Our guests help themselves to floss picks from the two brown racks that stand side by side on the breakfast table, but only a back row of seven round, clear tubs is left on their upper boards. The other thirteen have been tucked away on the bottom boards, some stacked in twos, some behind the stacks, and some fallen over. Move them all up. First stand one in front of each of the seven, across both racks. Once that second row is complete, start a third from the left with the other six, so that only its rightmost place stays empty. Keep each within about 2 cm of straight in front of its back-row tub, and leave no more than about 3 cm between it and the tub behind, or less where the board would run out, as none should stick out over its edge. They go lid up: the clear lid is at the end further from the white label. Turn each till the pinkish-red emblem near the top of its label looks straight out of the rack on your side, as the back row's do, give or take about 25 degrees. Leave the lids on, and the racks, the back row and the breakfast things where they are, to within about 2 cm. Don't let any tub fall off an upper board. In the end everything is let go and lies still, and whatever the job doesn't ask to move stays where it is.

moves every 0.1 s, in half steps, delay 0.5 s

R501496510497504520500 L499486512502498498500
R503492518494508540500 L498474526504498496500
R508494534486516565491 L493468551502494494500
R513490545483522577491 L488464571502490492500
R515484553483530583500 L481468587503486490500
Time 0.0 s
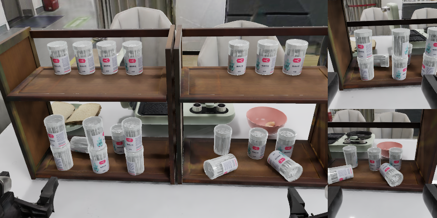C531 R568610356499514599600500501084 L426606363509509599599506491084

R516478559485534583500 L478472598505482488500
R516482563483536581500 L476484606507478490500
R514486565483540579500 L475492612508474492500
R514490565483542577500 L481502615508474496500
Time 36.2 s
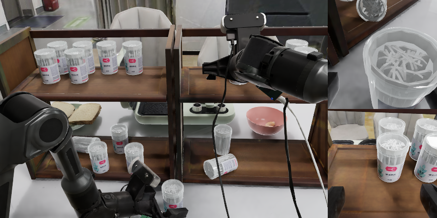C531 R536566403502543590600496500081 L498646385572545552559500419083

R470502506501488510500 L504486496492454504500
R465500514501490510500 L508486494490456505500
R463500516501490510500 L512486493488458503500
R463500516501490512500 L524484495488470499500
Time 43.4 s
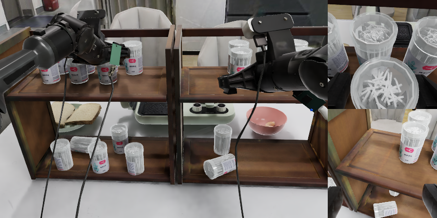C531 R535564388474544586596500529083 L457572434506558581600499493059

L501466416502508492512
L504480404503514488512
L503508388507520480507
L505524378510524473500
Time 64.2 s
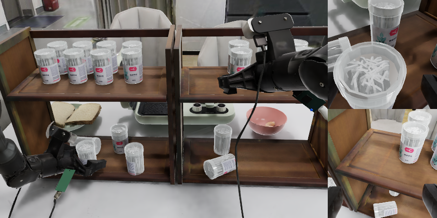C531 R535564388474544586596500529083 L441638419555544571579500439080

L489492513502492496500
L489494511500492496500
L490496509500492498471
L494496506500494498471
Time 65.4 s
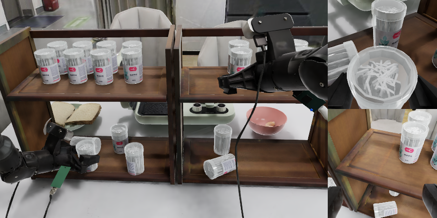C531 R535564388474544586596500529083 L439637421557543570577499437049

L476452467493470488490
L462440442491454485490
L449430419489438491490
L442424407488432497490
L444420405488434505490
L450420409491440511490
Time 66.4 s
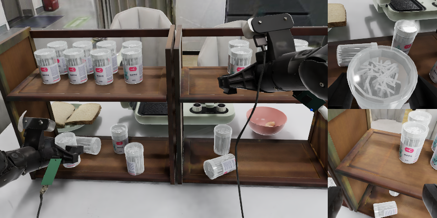C531 R535564388474544586596500529083 L430619407530544585595494470049

L463400480487458511490
L463392490487456511490
L469378516490458509490
L472370538496456506490
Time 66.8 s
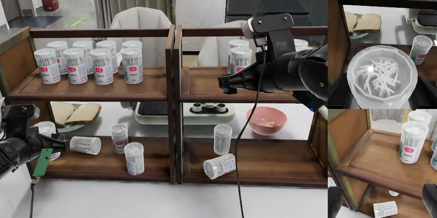C531 R535564388474544586596500529083 L424602394502544590600500498049

L477396580504462506490
L481428611508466506490
L478478628505472514490
L470516632499474518490
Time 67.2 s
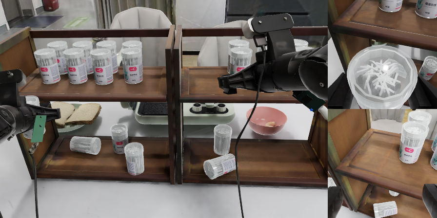C531 R535564388474544586596500529083 L421581390483545588598498520049

L466526604495480522490
L469522580495484524490
L471506546497490524490
L471492522499492522490
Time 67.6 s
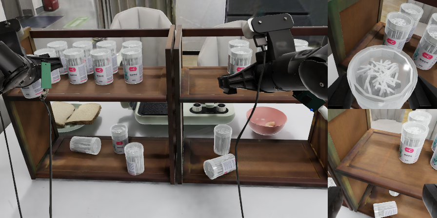C531 R535564388474544586596500529083 L421565402472545585592489536049

L473484510501494522490
L474482506501494522490
L474486506501494522490
L474486506501494522490
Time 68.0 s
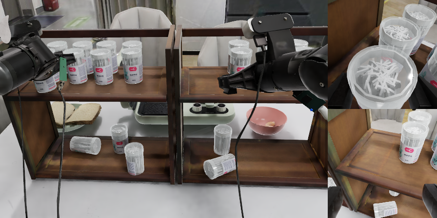C531 R535564388474544586596500529083 L420571418464548580589491545049

L476486503501494520490
L480488501501496514490
L486490499501496510490
L492494498500498506490
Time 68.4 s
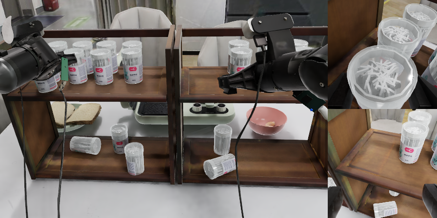C531 R535564388474544586596500529083 L420572419464547580589492545049

L496498498
hold
hold
hold
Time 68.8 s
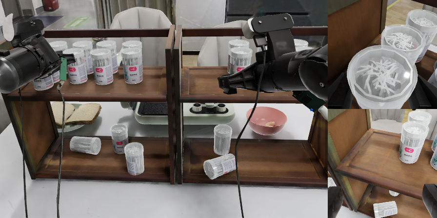C531 R535564388474544586596500529083 L418570420459544580589497546049

L496514502
L490524505498498502490
L492526504
L498522506
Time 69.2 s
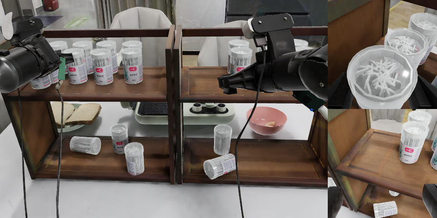C531 R535564388474544586596500529083 L417570420458543580588499547049

L502514504500502500517
L502508502500504500517
L502506502500502500511
L502506502
L502506500
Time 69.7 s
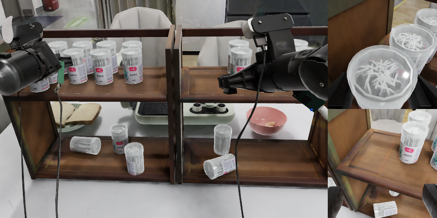C531 R535564388474544586596500529083 L416572420456543579587500549049

L502506500
L502506500
L509494477498500498500
L515484455498498498500
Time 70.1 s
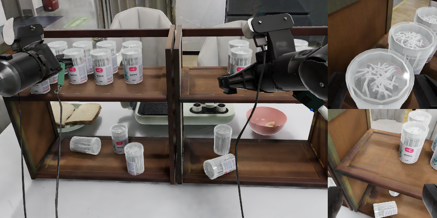C531 R535564388474544586596500529083 L416572420456543579588500548065

L538472440504510496512
L562468436510522491512
L584490431519550485512
L598512428527572478507
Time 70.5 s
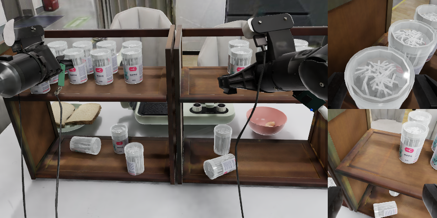C531 R535564388474544586596500529083 L416573420457543579588500548065

L594542434527580482500
L587558443523576487500
L572578460516568495500
L566586470512564503500
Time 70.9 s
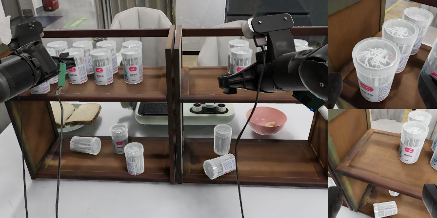C531 R535564388474544586596500529083 L422569411464540584591496541078

L563590482508562506500
L560590490506562506500
L556596501504564504500
L551602509502566502500
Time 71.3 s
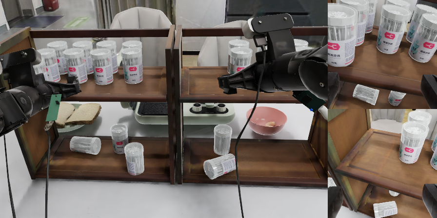C531 R535564388474544586596500529083 L434576400504529596599486500082

L547616519498566498500
L544626529494564496500
L543614548494554502500
L542594566498546508500
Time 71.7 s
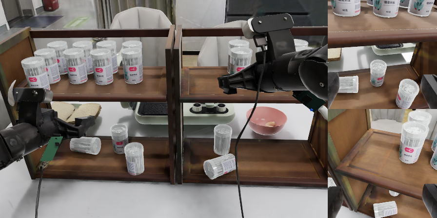C531 R535564388474544586596500529083 L443593396536529589593496464082

L542552570504528504500
L546520563506516498500
L533494546508502492500
L518480535505494488500
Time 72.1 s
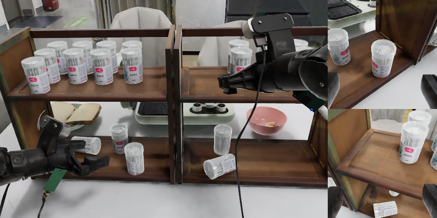C531 R535564388474544586596500529083 L452619396566541563570497429082

L508474528505490488500
L506472528505488486500
L506472526505488486500
L506472526505488486500
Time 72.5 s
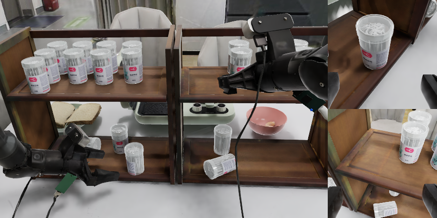C531 R535564388474544586596500529083 L458632403574549546552500415082

L503472524505488486500
L501476520505490488500
L501482516503492490500
L501488510502494494500
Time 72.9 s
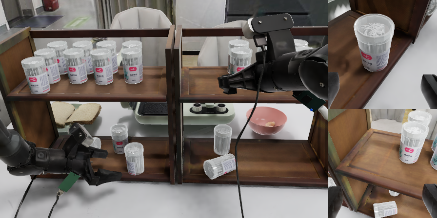C531 R535564388474544586596500529083 L459633404575549545551501414082

L500494506
L500496502
hold
hold
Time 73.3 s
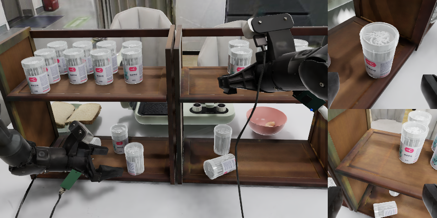C531 R535564388474544586596500529083 L459631406575546547554500416082

hold
L517508513502500500500
L534516528504498500500
L550526537
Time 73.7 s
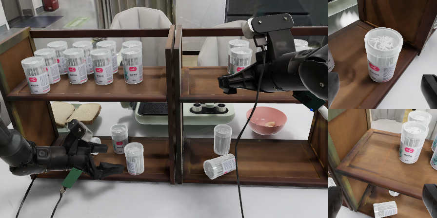C531 R535564388474544586596500529083 L460630407575544550556499417082

L557534541
L552532535500500504500
L546528527500502502500
L529518518500502502485
L515510511500500502485
L504502508500500504492
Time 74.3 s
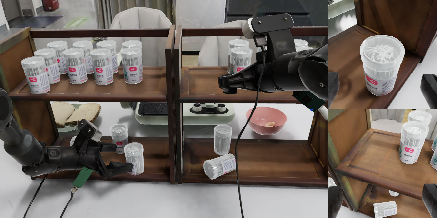C531 R535564388474544586596500529083 L466632411576542550555499417082

L500498504
L498498504
hold
hold
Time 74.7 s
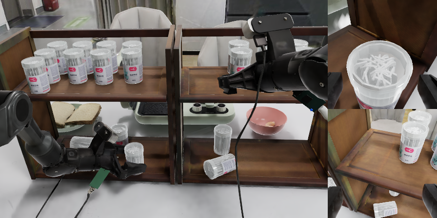C531 R535564388474544586596500529083 L474637415576542549555498416072

hold
L500498498502500502473
L500498498502502500473
L500496498502502500486
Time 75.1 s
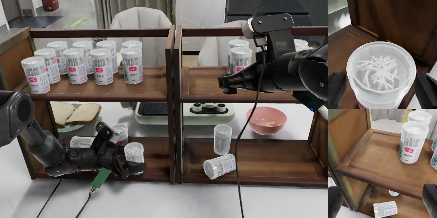C531 R535564388474544586596500529083 L474637415576543549555499416068

L500496498500500500492
L500496498500500500492
L500498500502500500492
hold
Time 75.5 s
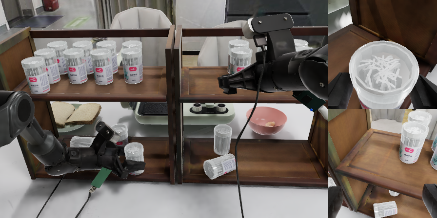C531 R535564388474544586596500529083 L474638416575544549555499417052

hold
L494486496502494500490
L486472495504488502490
L462464468506472508490
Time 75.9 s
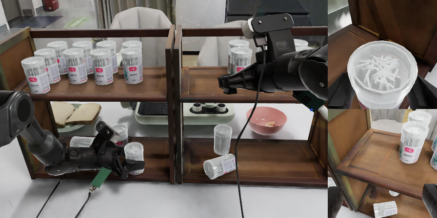C531 R535564388474544586596500529083 L474637416575544549555499416049

L443464443507458514490
L429458422502450526490
L423452416496446536490
L430442430492452541490
L439440444490458541490
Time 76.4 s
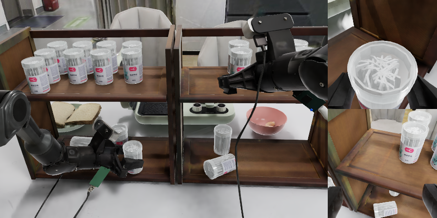C531 R535564388474544586596500529083 L472634414573543553558502418049

L443432453490464537490
L443424457492466537490
L444406465494460528490
L440394474495454522490
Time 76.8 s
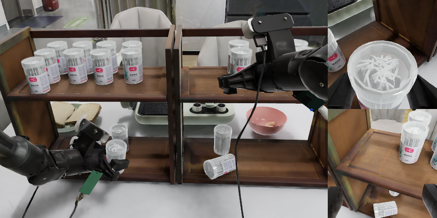C531 R535564388474544586596500529083 L462624402550550571575516436049

L437376490497442512490
L434362504498432504490
L439352526508424492490
L444348541515420483490
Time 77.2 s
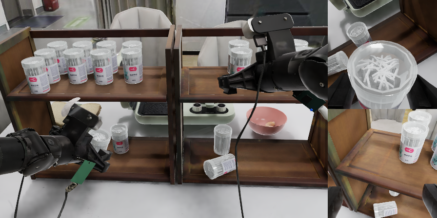C531 R535564388474544586596500529083 L454610394528557577582529450049

L453382579525424476490
L457410611533428474490
L458468631531436480490
L450510639525442488490
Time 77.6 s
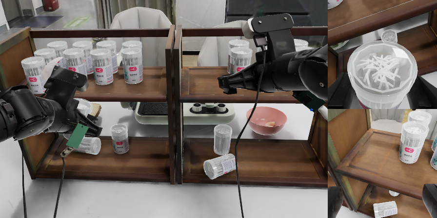C531 R535564388474544586596500529083 L447584389503557582594526478049

L453532615514456503490
L457534589507468514490
L463514552503480520490
L468498530505486520490
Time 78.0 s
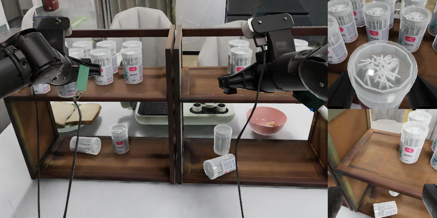C531 R535564388474544586596500529083 L443565400484550585599503517049

L471486518505490520490
L473484514505490522490
L471486514505492522490
L471488512505492522490
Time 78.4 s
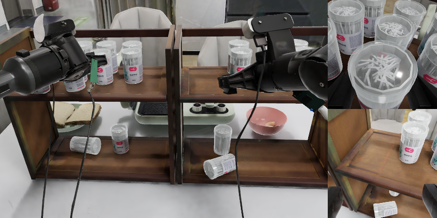C531 R535564388474544586596500529083 L439571415471548583593493537049

L475488510503492520490
L478490505503492516490
L484492503503494510490
L490492501502498506490
